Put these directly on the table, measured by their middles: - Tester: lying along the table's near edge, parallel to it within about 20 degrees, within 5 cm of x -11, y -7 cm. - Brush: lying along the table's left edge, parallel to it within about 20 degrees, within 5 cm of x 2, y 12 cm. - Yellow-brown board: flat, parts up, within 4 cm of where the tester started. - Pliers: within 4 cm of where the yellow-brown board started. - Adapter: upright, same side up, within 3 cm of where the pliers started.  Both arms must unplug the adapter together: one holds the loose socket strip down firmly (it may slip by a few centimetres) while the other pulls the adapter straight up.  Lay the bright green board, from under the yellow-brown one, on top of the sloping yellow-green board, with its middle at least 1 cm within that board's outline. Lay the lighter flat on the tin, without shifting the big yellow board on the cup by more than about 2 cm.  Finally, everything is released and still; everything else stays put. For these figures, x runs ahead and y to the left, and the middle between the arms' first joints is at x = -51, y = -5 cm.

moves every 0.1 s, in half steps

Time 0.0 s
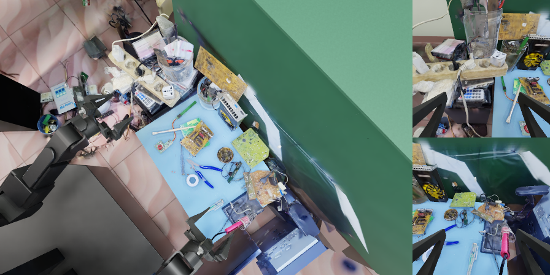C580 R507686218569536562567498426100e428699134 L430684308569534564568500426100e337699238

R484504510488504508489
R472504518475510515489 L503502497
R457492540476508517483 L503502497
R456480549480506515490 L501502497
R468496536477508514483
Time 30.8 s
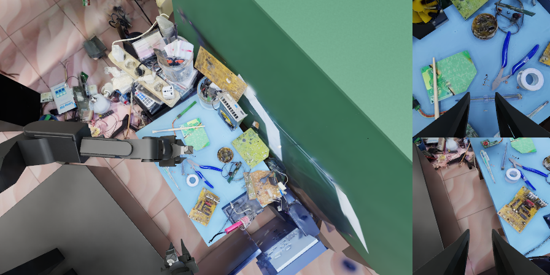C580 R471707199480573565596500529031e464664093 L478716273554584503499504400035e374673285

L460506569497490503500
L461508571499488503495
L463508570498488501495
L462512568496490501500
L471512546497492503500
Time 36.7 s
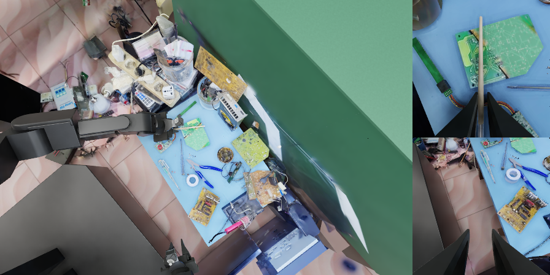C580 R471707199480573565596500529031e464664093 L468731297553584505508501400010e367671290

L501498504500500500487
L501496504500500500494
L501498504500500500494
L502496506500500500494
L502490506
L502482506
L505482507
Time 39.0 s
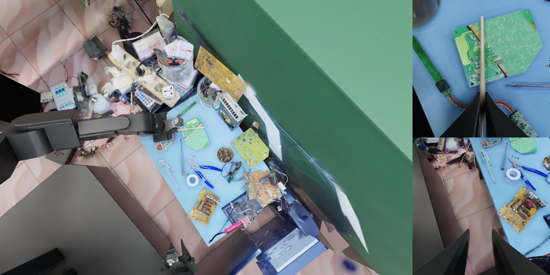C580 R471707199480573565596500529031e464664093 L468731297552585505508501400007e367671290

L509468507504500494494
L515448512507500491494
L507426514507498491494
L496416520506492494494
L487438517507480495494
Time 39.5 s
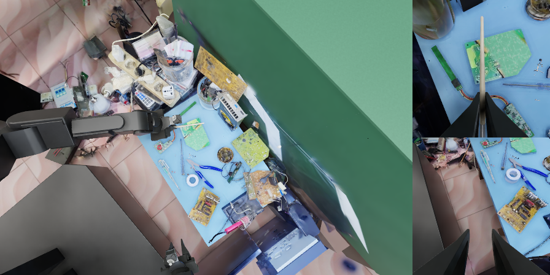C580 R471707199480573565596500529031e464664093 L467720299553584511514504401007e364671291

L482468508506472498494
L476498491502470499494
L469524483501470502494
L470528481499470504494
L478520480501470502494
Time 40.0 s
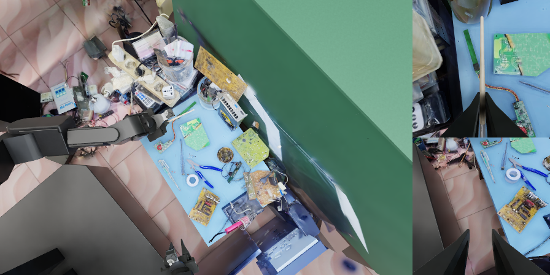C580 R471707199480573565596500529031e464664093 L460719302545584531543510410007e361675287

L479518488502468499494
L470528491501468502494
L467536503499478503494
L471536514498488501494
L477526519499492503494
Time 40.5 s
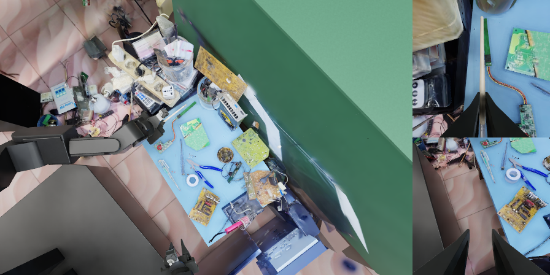C580 R471707199480573565596500529031e464664093 L456722303539583540559511420007e361680282

L478532516
L478540516
L474542517
L472536512
L477532508
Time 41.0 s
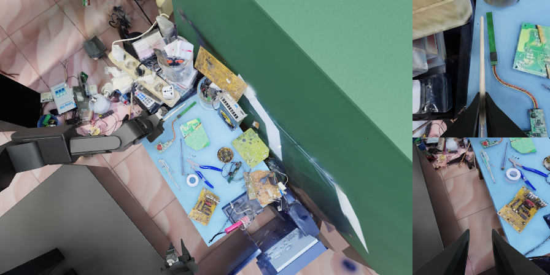C580 R471707199480573565596500529031e464664093 L455726305539583540560510421007e360680282

L480530509
L481534507
L482536504
L483530500499498504517
L483524500499498504517
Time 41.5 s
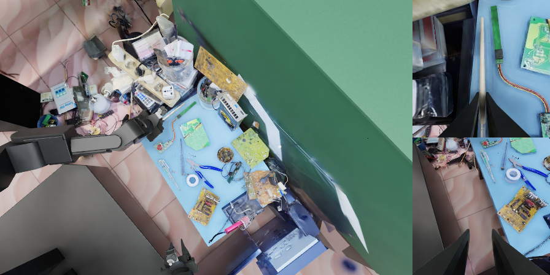C580 R471707199480573565596500529031e464664093 L454729306538583541560511421009e360680281

L485518501499498503513
L487518500
L487518500
L485518499
L485518501
L487512498
L489506499
L491504499
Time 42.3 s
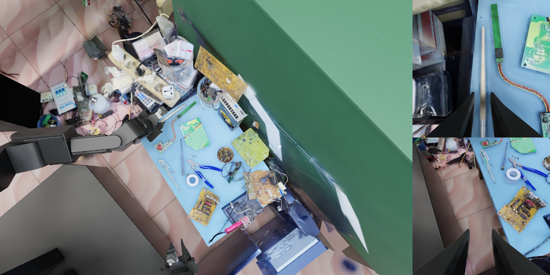C580 R471707199480573565596500529031e464664093 L453730306538583540560511421022e360681281

L491506499
L492508501
L492508501
L492508501
L492508501
L492508501
L492508501
L493508498
L496504499
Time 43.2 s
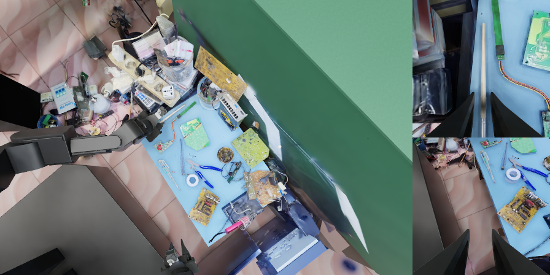C580 R471707199480573565596500529031e465664094 L453730306537584540561511421022e359681281

hold
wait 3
R503502522500500500505 L494482496
R507506544500500500505 L492462490
R510504573503500501511 L495450474499506498500
R511510581503500501509 L497452461499510498500
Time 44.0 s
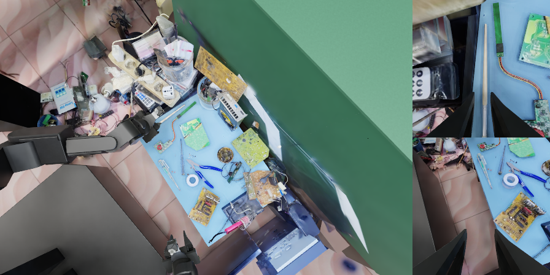C580 R473707207480573565596500529041e466669101 L450724304536585539561511421022e357680282

R513512580503498501506 L497458454499512498500
R516514577500498500510 L496472457496520501500
R517514579498500501509 L495476468495524504500
R515514580501500502505 L491476480493524505500
R509510552 L501478489498516501500
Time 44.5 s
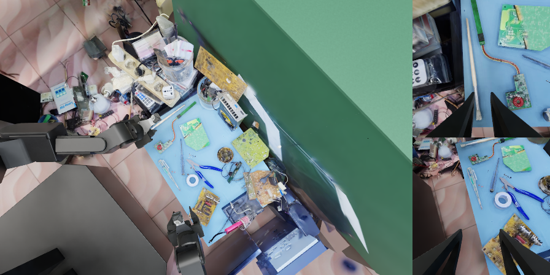C580 R475709225479572566595500530052e471677118 L448720297538588529549508413022e353678285

R511512549498500501509 L504476492500516500500
R512514559497498499509 L506476487496522501500
R512508585500498500505 L502468495497524503500
R507504557 L508468504500514500500
R509510550498500501509 L510468503499514498500
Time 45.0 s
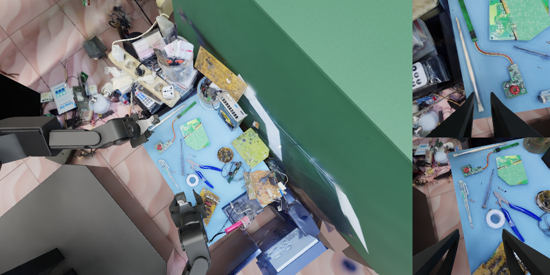C580 R478711238479572566595500531062e473679132 L446718294538590520535505407022e350674289

R512514559497500499509 L507470489494522502500
R514512582500498500506 L504464499497524503500
R504502560 L509468507502514499500
R509510552498500501509 L509472501502514499500
R514514559497500499509 L505476490496520501500e504466530
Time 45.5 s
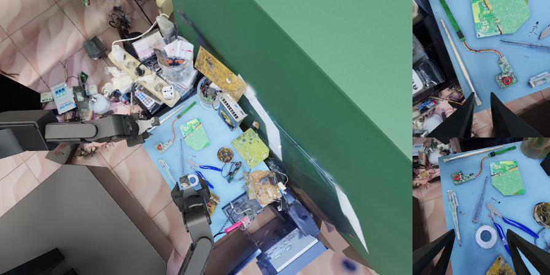C580 R480714250479573565595500531075e475680144 L445715292537592509521501402022e349671292

R515514580498498501505 L502470495496522501500e504456537
R504500560 L505470509504514501500
R508508552498500501509 L508480506504506499500
R512514559497500499509 L509488495
R513518576496498501505 L509488497
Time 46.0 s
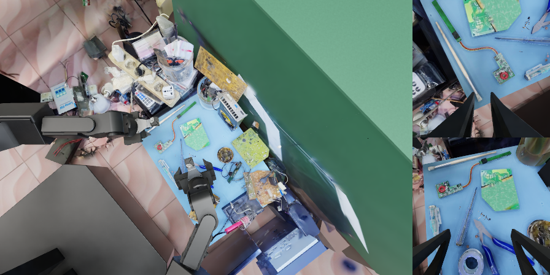C580 R483716265478573565595500532086e478677159 L445713292536593505514500401022e349666296

R509504588500498500510 L510486499
R514510582497500499510 L510486499
R512518572496498501506 L510486499
R509516544 L510486499e508480516
R510522535496500499505 L510486499e508478516
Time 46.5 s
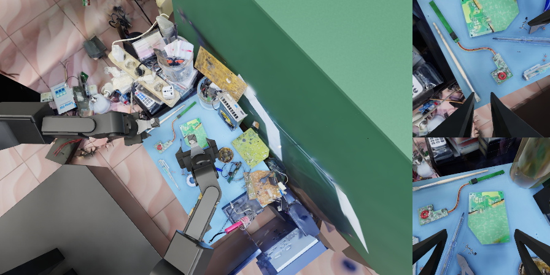C580 R485717281477572566594500533095e480671177 L445713291536593504513499401022e350665297

R507530533497500499505 L506488504
R502532535494500500500 L503492503
R499516534 L502494499
R501516521 L502494499
R503522508 L504494501
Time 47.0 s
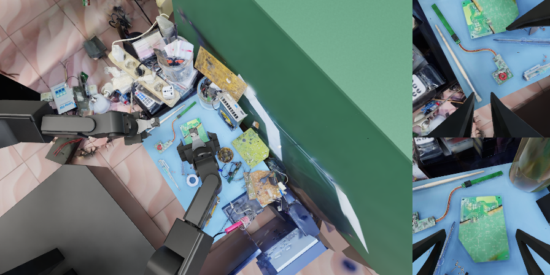C580 R486723288477572566594500533099e479666186 L446712292537593505513501401022e350664298

R501524502 L503494501
R499518504 L503494501e504484511
R498510511 L503494501e504482511
R498510511 L503490503
R499512511 L505488502
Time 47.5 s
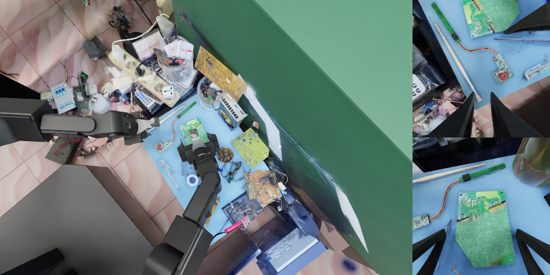C580 R486727288476572565594501533099e479665188 L445712292536593505513501401022e350663299

R500508506 L504490501
R501502504 L504492501
R500494506 L504492501
R500494506 L504492501
R501494508 L504492501
R501494508 L504492501
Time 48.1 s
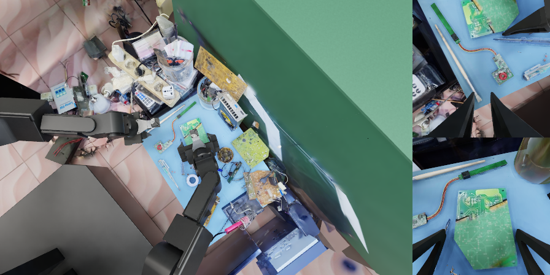C580 R486729288476573565594501533099e479664189 L446712292537593505512501401022e350663299

R500494506 L504492501
R500494506 L503494501
R501494508
R501494508
R500494506
R500494506
R499494509
R499494509
R500494506
R502502512
R503510516
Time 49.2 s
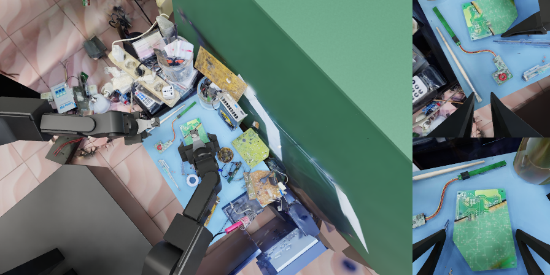C580 R486729288476572565594501533099e479664190 L446711292537593506512501401022e351662299

R503514516
R501510510
R504508505
R503508503
R503510501
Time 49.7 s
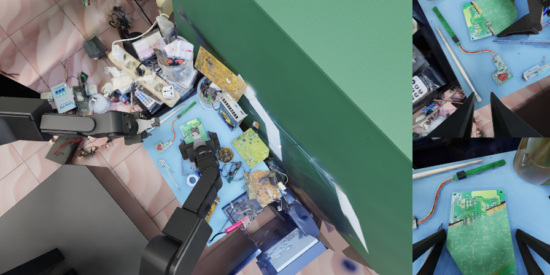C580 R486731290476572566594501533099e478660196 L446711292537593506512501401022e351662299

R500512500
R497512499
R496512499
R496508499497500497460
R496508499495500498460
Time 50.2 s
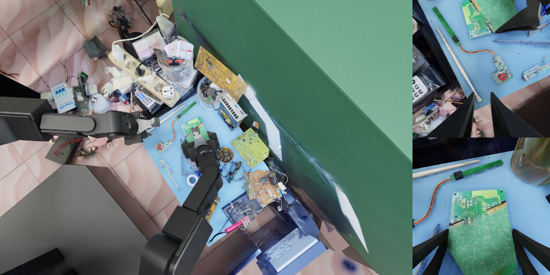C580 R487731291478572566595500533088e478659197 L446711292537593506512501401022e351662299

R494506500497500499460
R494506500498500501460
R493506498498500501460
R493502498
R492498496
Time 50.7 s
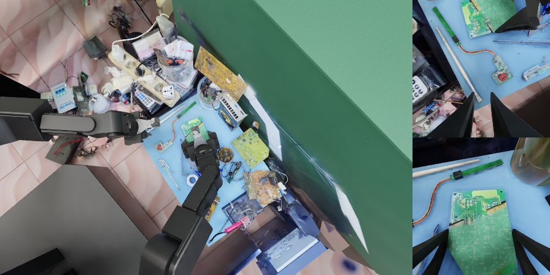C580 R487731291478573564594499533088e478659197 L446711292537593506512501401022e351662299

R492502494
R492504494
R504502494
R506502494
R506504494
R506504494
R506504494
R506502494
R506502494
R506504494
R506502494
R506504494
R506502494
R503478490
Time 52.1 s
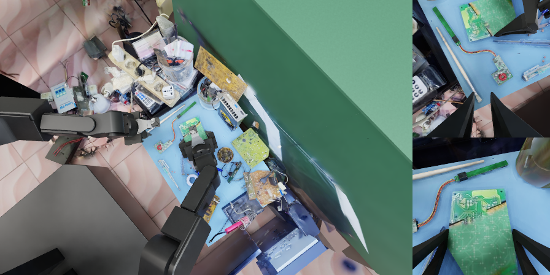C580 R485731291478573564594499534088e477660196 L446711292537593506512501401022e351662299

R501452489
R504428488506502500490
R510412492509506497490
R530426481513518494490
R543452466510530492490
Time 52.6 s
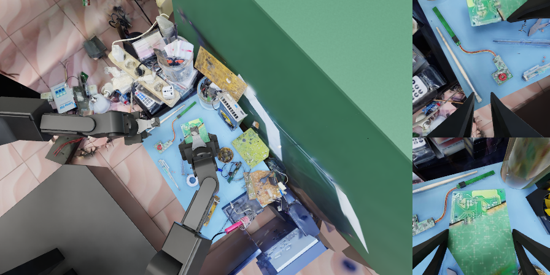C580 R489718286486574565597498522088e478669181 L446711292537593506512501401022e351662299

R532482464505522496490
R532486464507520495490
R547482465506530494490
R534480471506520494490
R540492463504522492490
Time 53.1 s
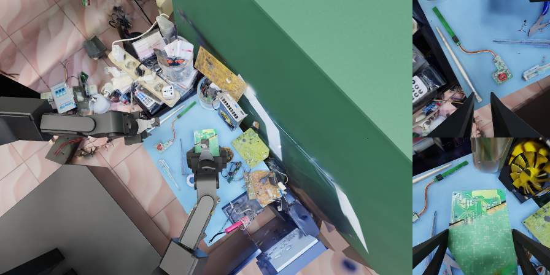C580 R497717278502573569600495503088e476677170 L446711292537593506512501401022e351662299

R552488461504532492490
R557488457506536492490
R562490459503538490490
R559488469503538490490
R556484479505536490490
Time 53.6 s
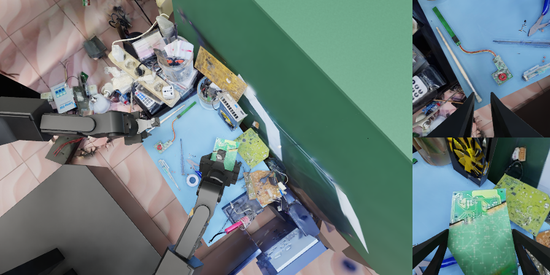C580 R512717268530571564594488469088e472682164 L446711292537593506512501401022e351662299

R553486488506534492490
R548490498506534494490
R541494509507536495490e475508545
R546500510503538497490e478502554
R550504510503538497490
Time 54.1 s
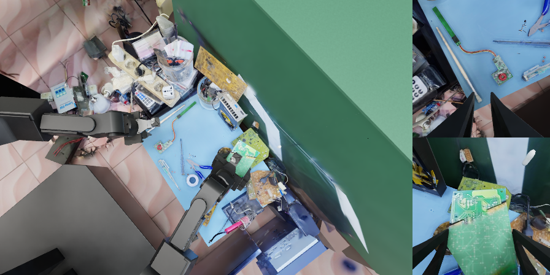C580 R526716264555566551577483439088e467684169 L446711292537593506512501401022e351662299

R561498513502536493490
R556508521503526497490
R543524525502516499490
R522526516497510503490
R513530513495504504490
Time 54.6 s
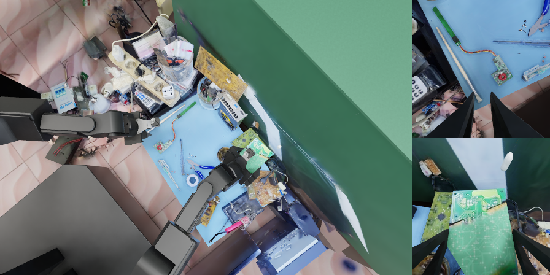C580 R538719267568562540562481424088e469678182 L446711292537593506512501401022e351662299

R513524514
R514522516
R510516516
R502514512
R499510511
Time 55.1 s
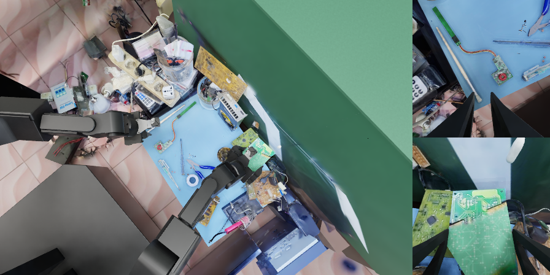C580 R541724268568562539562479424088e470675186 L446711292537593506512501401022e351662299

R497510510
R496514508
R494514506501500504514
R492512503499500504513
R492510503499500504512
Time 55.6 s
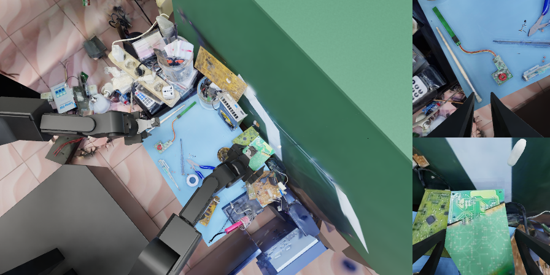C580 R542724269569561540562480424098e471674187 L446711292537593506512501401022e351662299

R493508505
R495506504
R494508502
R495508504
R493500505
R492496503
R493494505
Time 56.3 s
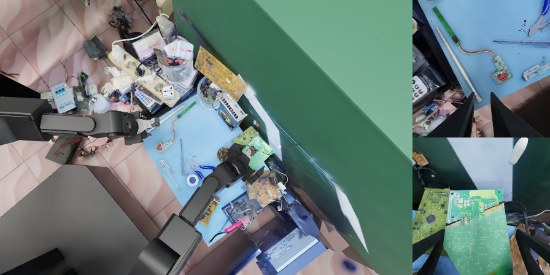C580 R542724269568562539562480424099e471673187 L446711292537593506512501401022e351662299

R495498504
R497498503
R497498503
R497498503
R497498503
R497498503
R497498503
hold
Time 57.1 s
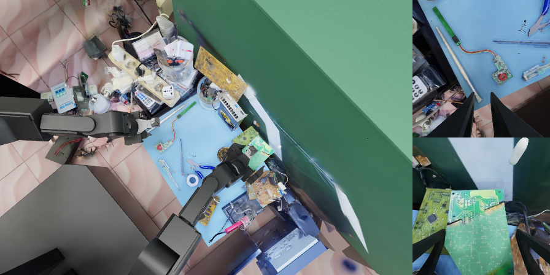C580 R541724269568562539562481424099e470674187 L446711292537593506512501401022e351662299

hold
R492480503
R486458503
R485434488503496497500 L518502490
R485424475503490497500 L535504477500504500500
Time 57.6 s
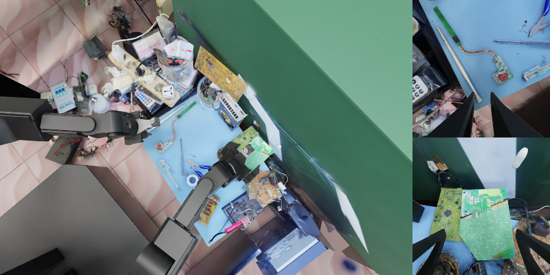C580 R536720270564566540563484424099e468677184 L446711292537593506513501401022e351662299

R501436466504492492500 L536506477
R510450461504488494491 L550510468498506501500
R498464465504480499491 L553518469499506504500
R498466452504480501495 L565518463499506504500
R508480461502490499500 L544512474
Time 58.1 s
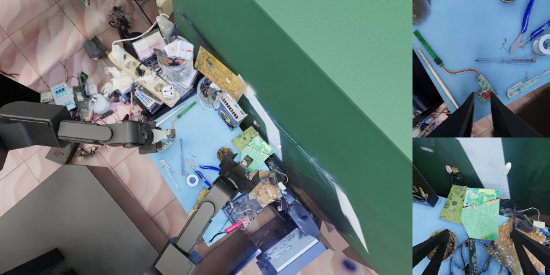C580 R532710263556565551575488435089e469682169 L459711283538592503507500400022e363664296

R507476466501488497493 L541514477501504502500e549496494
R498476469503482501493 L548518475501504504500e558494491
R504472450504482501500 L561518468501506504500
R516484454502492499500 L548510468
R513482459502490499493 L541514471499504504500
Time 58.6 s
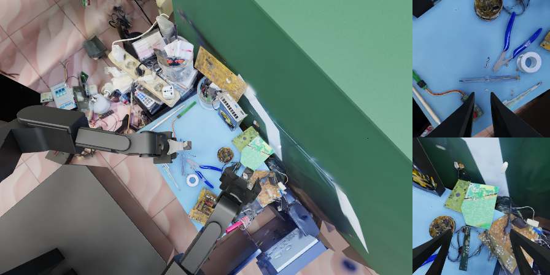C580 R530706255545565561584492447081e472682157 L471713275538593500501500400022e378664293

R499476466503482503493 L548518475499504504500
R505474452503482501500 L564518470501504504500
R517484456499492498500 L546510469
R513484459499490498493 L541514473501504502500
R498480465503482503493 L548518475501506504500
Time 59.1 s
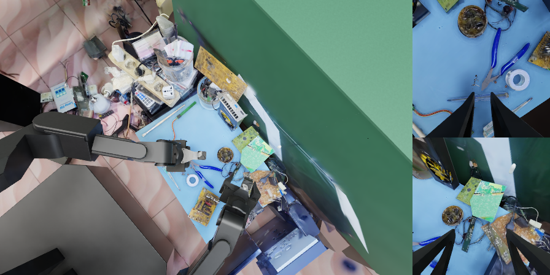C580 R527702249531565570593497462070e475680148 L482715268537593499496500400022e389663288

R504476450503482501500 L559522475502504506500
R517484456500492500500 L547510471
R513486464500492500494 L533522480499502503500
R499486473501488504494 L526534489501502504500
R508488463498490501500 L524540496502500506500
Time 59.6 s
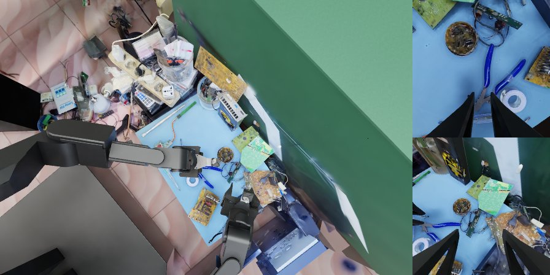C580 R525699242519564574597501475061e477678140 L492719263536593498492500400022e399661282

R513488464499492498500 L526526483
R513492476 L515524488
R511496488 L506526500
R508498493 L499528504
R508496493 L500526500
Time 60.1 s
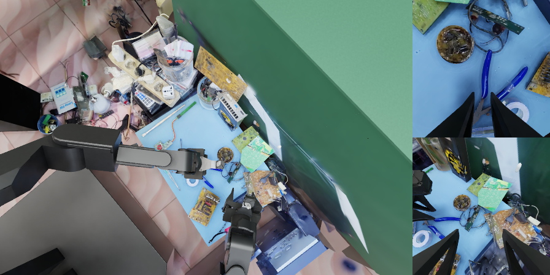C580 R525698239517565575598500478061e479676137 L495723262536593497492500400022e403661279

R508496493 L500526494
R509496495 L500526494
R509496495 L498528494
R508496493 L495526493
R508496493 L495520491
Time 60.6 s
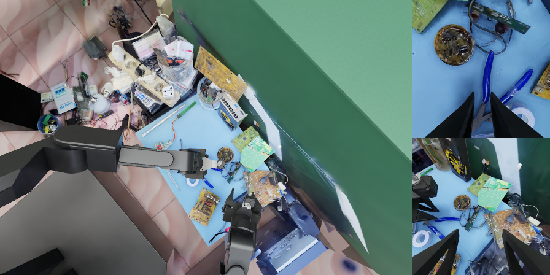C580 R525698239517564575598500478061e479676137 L496725262536593498492501400022e404661278

R509496495 L495516491
R509498495 L495516491
R508498493 L495516491
R508498493 L495516491
R508498493 L495514491
R508498493 L497512492
R508498493 L495510493
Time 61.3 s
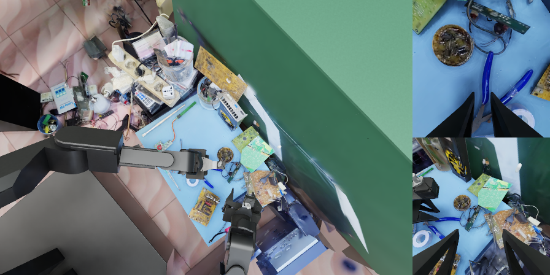C580 R525698239517564575598500478061e479676137 L496726262536593498492501400022e405661277

R508498493 L494510496
R509498495 L496508495
R505500496 L496508495
L496508495
L494508496
L496508495
L496508495
L496508495
L496508495
L494508496
L494518494
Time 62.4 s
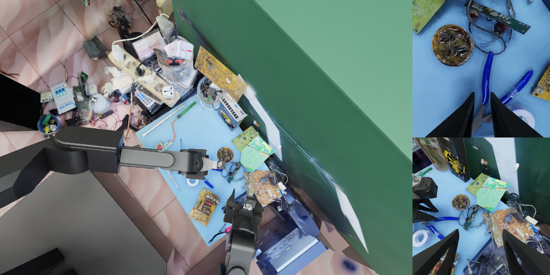C580 R526698239517564575597500478061e479676136 L496726262536593498492501400022e405661277

L495524491
L492532488
L492534488499502504500
L491528493
L495522498
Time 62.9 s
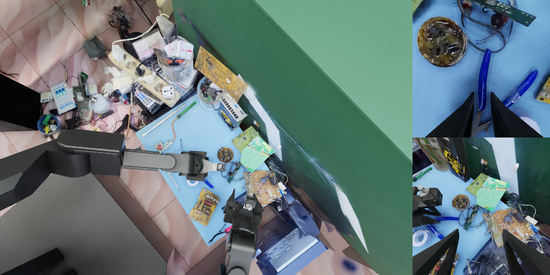C580 R526698239517564575597500478061e479676136 L496731260535594498491501400022e406662275

L495520498
L494522496
L494516494
L492512494
L492512494498500501478
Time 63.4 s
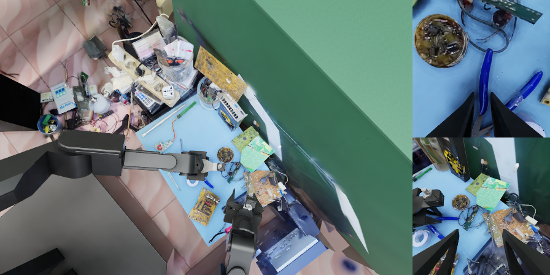C580 R526698239517564575597500478061e479676136 L496732260535594498490501400017e406662274

L492510494498500501478
L490512497499498503489
L492512496499500503490
L492510496498500501490
L494498500
L494486500
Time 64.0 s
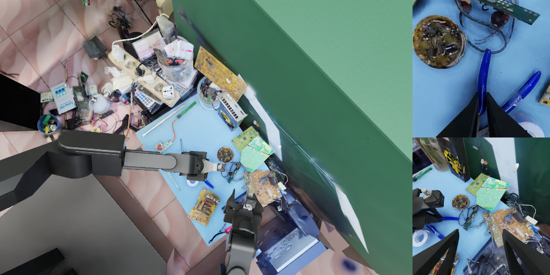C580 R526698239517564575597500478061e479676136 L496732260535594498490501400011e406662274

L495488498
L499490498
L498494501
L499496503
L499496503
L499496503
L499496503
L499496503
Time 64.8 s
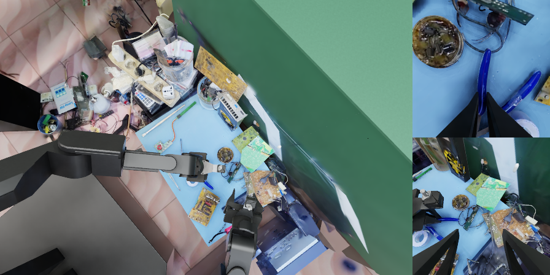C580 R526698239517564575597500478061e479676136 L496731259534594498490501401011e406662274

L499496503
hold
hold
hold
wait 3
L498478501
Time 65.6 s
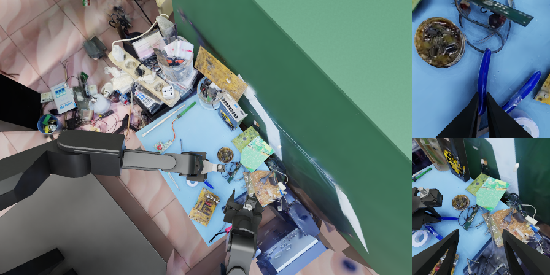C580 R526698239517564575597500478061e479676136 L496730260534594497491501400011e405662275

L498454501
L506430504
L510418509
L512434540502496495490
L515452573504492492490
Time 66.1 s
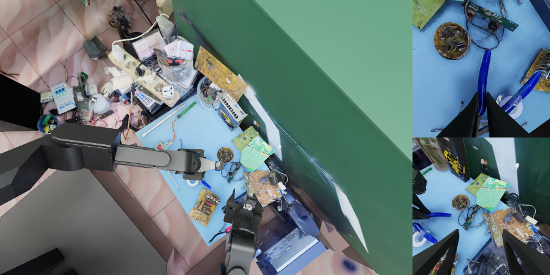C580 R526698239517564575597500478061e479676136 L494721260533594496491498400011e402661279

L508472580505490496490
L502486584504490499490
L503492583504490499490
L502494599504486501490
L499498602504486501490
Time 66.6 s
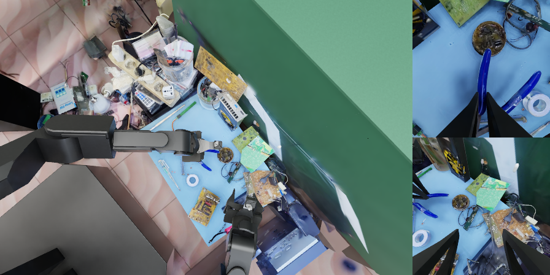C580 R526698239517564575597500478061e479676136 L493719278535594498499499400011e400657285

L500498604504486501490
L500500591504486501490
L501514578504488501490
L502524561504492501490
L500520544503492503490
